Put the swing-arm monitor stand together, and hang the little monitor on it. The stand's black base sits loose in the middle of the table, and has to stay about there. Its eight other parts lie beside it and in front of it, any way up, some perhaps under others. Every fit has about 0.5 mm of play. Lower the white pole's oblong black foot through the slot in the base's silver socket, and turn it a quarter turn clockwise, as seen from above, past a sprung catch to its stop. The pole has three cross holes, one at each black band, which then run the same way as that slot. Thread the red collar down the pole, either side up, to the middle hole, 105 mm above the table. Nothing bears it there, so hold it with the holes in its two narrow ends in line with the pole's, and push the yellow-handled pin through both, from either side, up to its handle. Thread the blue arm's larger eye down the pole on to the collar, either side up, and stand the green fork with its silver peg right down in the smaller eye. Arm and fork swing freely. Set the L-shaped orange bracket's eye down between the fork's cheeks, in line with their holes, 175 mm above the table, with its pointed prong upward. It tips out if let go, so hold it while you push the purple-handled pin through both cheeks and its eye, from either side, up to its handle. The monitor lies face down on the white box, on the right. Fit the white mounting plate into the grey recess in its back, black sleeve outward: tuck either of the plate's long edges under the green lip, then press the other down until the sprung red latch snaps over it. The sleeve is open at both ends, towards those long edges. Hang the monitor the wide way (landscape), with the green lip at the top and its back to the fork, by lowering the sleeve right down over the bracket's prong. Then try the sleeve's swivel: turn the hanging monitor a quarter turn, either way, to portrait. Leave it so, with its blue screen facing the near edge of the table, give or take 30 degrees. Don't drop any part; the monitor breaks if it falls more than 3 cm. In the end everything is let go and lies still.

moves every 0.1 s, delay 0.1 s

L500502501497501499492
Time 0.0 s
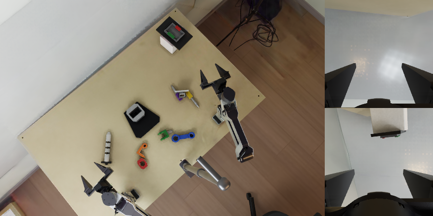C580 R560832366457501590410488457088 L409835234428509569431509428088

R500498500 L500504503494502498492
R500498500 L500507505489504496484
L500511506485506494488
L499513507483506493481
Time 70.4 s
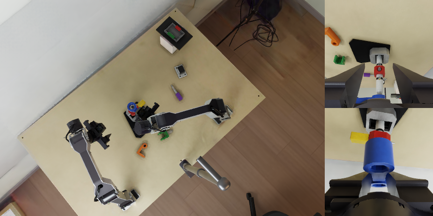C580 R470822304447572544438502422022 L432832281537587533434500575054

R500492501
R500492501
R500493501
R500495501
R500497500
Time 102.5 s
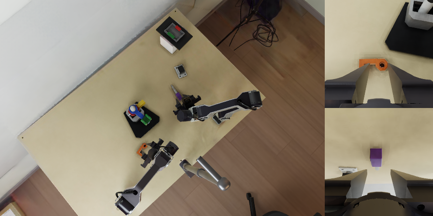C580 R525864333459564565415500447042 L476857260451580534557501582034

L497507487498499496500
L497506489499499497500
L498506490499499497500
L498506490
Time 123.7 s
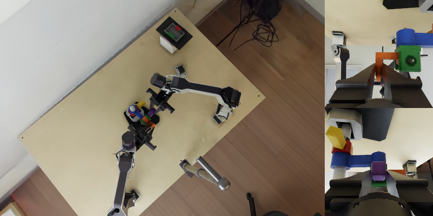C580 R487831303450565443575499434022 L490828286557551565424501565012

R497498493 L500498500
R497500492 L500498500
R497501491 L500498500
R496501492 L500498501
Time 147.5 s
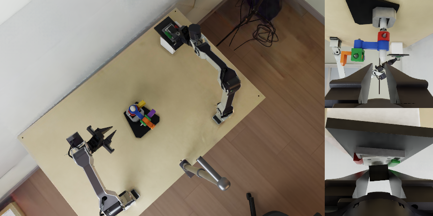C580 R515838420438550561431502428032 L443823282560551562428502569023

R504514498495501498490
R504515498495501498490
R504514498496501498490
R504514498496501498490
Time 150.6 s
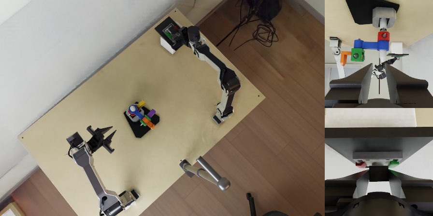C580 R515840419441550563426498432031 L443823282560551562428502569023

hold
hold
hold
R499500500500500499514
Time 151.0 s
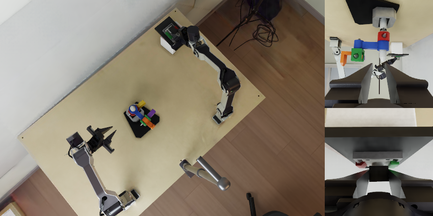C580 R515840419442551563426499433031 L443823282560551562428502569023

R499501500499500500512
R498499500500500501509
R497496500
R498496500
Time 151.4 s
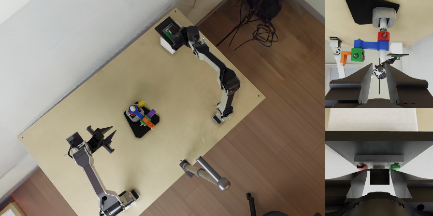C580 R516841419443553563426500433042 L443823282560551562428502569023

R498497500
R498497500
R505492493
R512486486
R516484480506498497500
R518483479512497494500
R517488479515496491495
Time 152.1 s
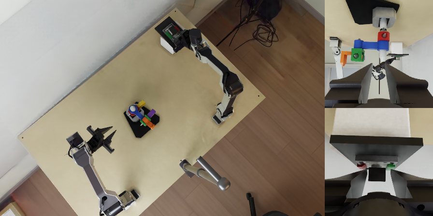C580 R519839414443553563427504431042 L443823282560551562428502569023

R516490481517496490495
R514492481518495490493
R513493480517495490495
R514493480517495489500
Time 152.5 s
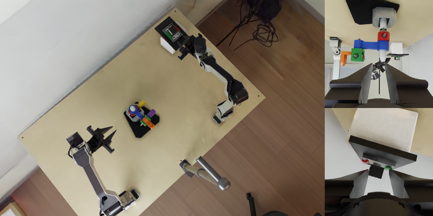C580 R525838407446546570435530430036 L443823282560551562428502569023

R513492480518495489500
R513493481518496490500
R513494481517496490500
R511496484517496490500
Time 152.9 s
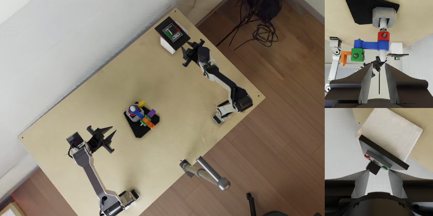C580 R529837401447539575445552435034 L443823282560551562428502569023

R509497487517495490500
R506501493517495489500
R504503497516496489500
R501506501516496489500
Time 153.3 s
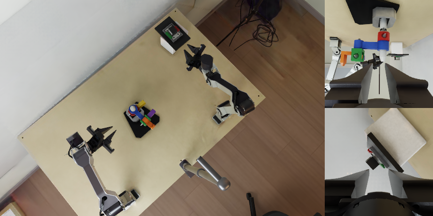C580 R533837396447528580462576448034 L443823282560551562428502569023

R501511503515496489500
R500514505515496489500
R500515505514495488500
R500515505514495488500
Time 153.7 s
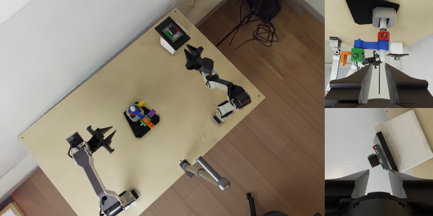C580 R532839397445516582477592467034 L443823282560551562428502569023

R501514505513497489500
R501512503508498493500
R500511503506498493500
R500508504509497492500
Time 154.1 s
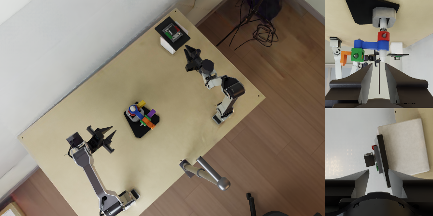C580 R532843399442510581491598481034 L443823282560551562428502569023

R500505503507498495500
R501506503505499496500
R500504503507498495500
R501504503506498496500
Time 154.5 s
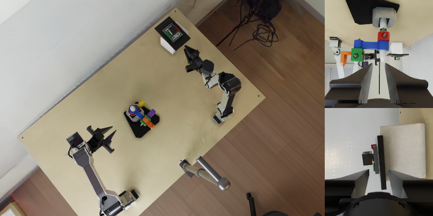C580 R531844399441508580498599489034 L443823282560551562428502569023

R501504503504499497500
R501501502503500498500
hold
R501497501
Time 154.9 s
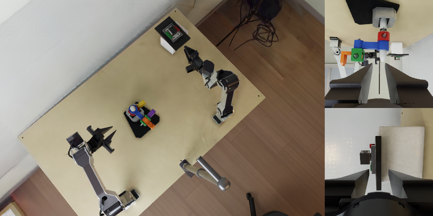C580 R531846400439506579503600495034 L443823282560551562428502569023

R501497502
R501497502
R501497501
hold
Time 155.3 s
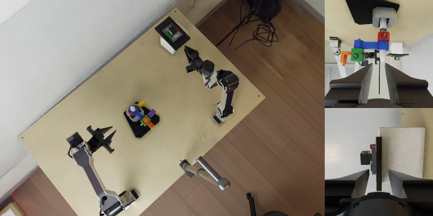C580 R532846400440506580503600495034 L443823282560551562428502569023

hold
R496500507
R492500513
R489501515
R490503513
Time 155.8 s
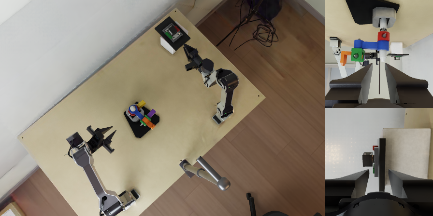C580 R530845403440504580502600497034 L443823282560551562428502569023

R491503511
R493503509
R494503507
R494503506
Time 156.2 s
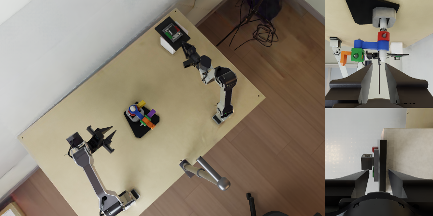C580 R528845406439504579503600497034 L443823282560551562428502569023

R494503507
R495502505
R496503504
R497503503
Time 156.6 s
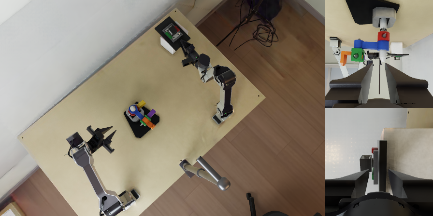C580 R526845409439504579503600497034 L443823282560551562428502569023

R498503502499501500465
R498502501498501500465
R498502500499500500479
R498501500499500500489
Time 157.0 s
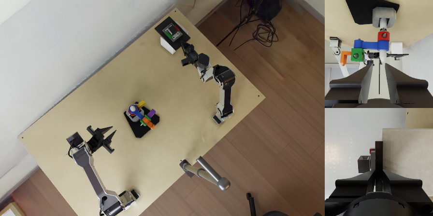C580 R526846409440504580503600497011 L443823282560551562428502569023

R498501500499500500489
R498500500499500500489
hold
hold
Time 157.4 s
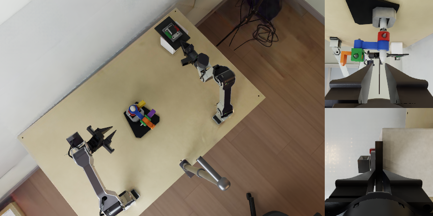C580 R525846410440505580503600496011 L443823282560551562428502569023

hold
hold
R500489500
R499477500
R487470493498495504490
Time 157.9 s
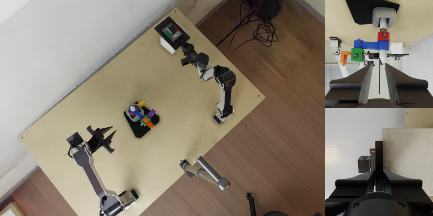C580 R525845410440506580503600495011 L443823282560551562428502569023

R475465486497490508490
R467467480497486509490
R469468481497487509490
R478470487500490508490
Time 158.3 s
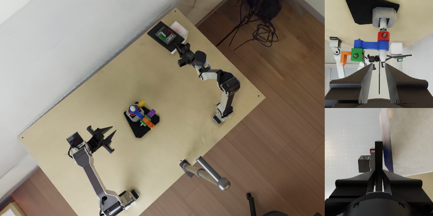C580 R516840403430513570499598481011 L443823282560551562428502569023

R479471485499490507490
R477472481497489508490
R478473482498490507490
R480471481498490507490
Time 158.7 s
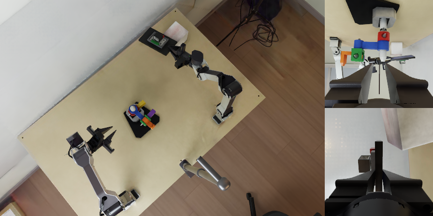C580 R507836396420513558495596471011 L443823282560551562428502569023

R479471478496490507490
R481472480498491507490
R482470479498490507490
R483471476495489507490
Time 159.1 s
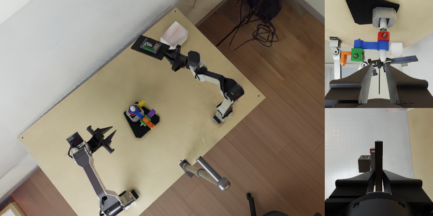C580 R499831387412514545494591460011 L443823282560551562428502569023

R485472478497490506490
R486470476497490506490
R486470474495490506490
R487471475496490506490
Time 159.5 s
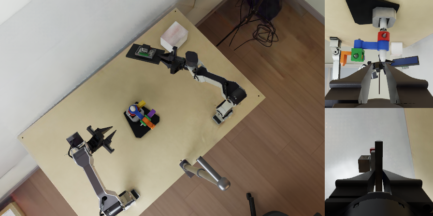C580 R493827377406516531497585448011 L443823282560551562428502569023

R489470474496490506490
R490471472495490505490
R491472474496490505490
R492470473496490505490
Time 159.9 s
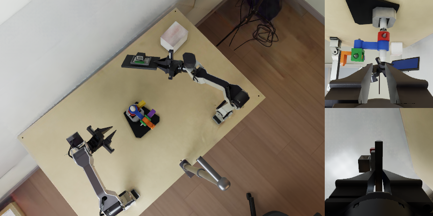C580 R489822368403516518501578438011 L443823282560551562428502569023

R493471470494490505490
R494472471496490505490
R497471471496490504490
R498471470494490503490
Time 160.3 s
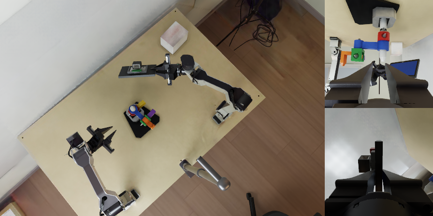C580 R485816355401516501510569428011 L443823282560551562428502569023

R498472471495490504490
R500471471495490504490
R502472469494490503490
R502473470495491503490
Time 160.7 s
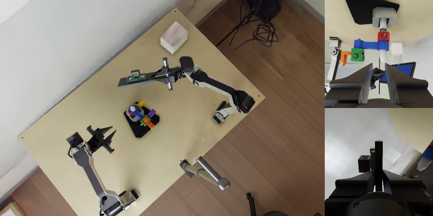C580 R485811343402516486521558421011 L443823282560551562428502569023

R504472470495490503490
R507473468494490502490
R506474470495490502490
R508473470495490502490
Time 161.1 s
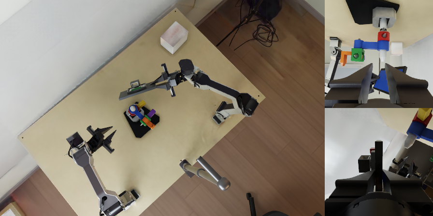C580 R486806332405515473531548418011 L443823282560551562428502569023

R510473469493490501490
R510474471494491502490
R512474471495490502490
R515475469494489500490
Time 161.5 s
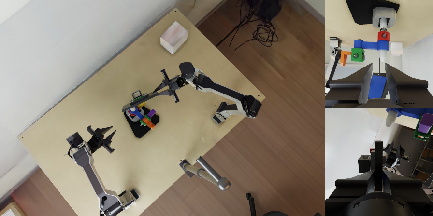C580 R489800319411514457545535418011 L443823282560551562428502569023

R514476471495490500490
R516478471495490501490
R519482469493489500490
R517486473495491500490
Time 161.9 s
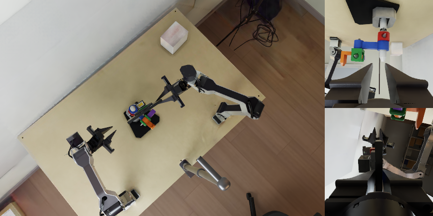C580 R494795307419513443558522421011 L443823282560551562428502569023

R515501477496492499490
R515514477494491498490
R514518478494491498490
R512521484497493500490
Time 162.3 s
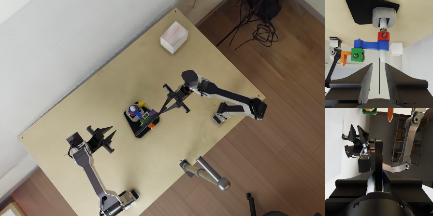C580 R500798298427511433568510427011 L443823282560551562428502569023

R510520488499495501490
R509520490499496501490
R507512494499497502490
R505509496500498503490
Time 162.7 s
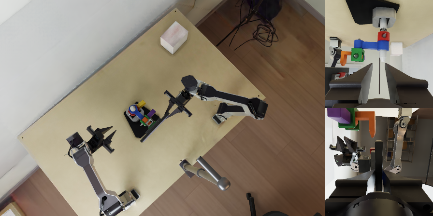C580 R503806293431511428573504431011 L443823282560551562428502569023

R504508496500498503490
R504508496
R504506497
R503504498501499502490
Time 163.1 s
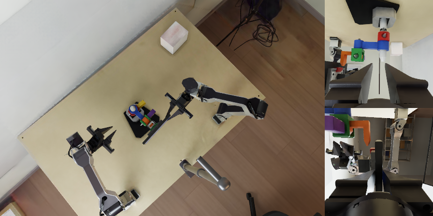C580 R505811291433510426574503433011 L443823282560551562428502569023

R502501499
R501500500501499503490
R501502500501499503490
R500504501501499503490
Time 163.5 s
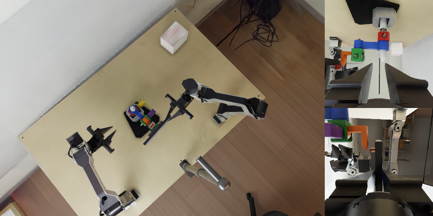C580 R505813291434510426575502433011 L443823282560551562428502569023

R500503501501500503490
R500500501501500503490
R499498501501500503490
R499496501501500503490
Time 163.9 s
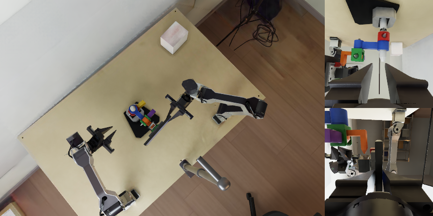C580 R506815291434510425575502434011 L443823282560551562428502569023

R499497501501500503490
R500496501502500503490
R500497501502500503490
R500497501
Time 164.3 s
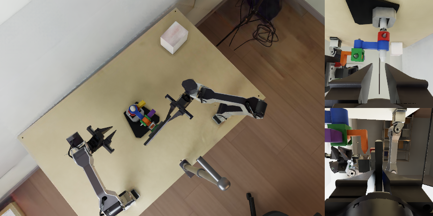C580 R505815291434510425575502434011 L443823282560551562428502569023

R500496501
R500497501
R500497500
hold
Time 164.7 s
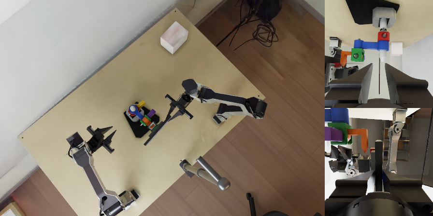C580 R505815291434510425575504434011 L443823282560551562428502569023

hold
hold
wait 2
R501501501
R501502501499500500490
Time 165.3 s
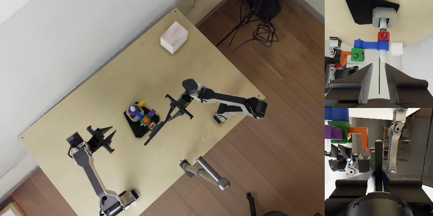C580 R505814291434509425575505434011 L443823282560551562428502569023

R502504502
R502507501498499499490
R501510501
R500512501
